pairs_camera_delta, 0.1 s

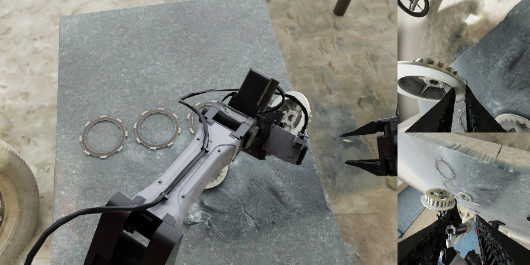R 296 31 698, -69 9 72, 14 99 1, 52. L 169 6 770, 58 12 81, -37 92 14, 18. Camera 808, 0 -45 -89

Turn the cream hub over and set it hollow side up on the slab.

R: position x=-1 y=+7 z=+0 rotation rx=-1.2 ry=+0.0 rz=-1.0 grip=+1 | L: position x=-17 y=+18 z=+10 rotation rx=+0.8 ry=-17.3 rz=+12.0 grip=-14
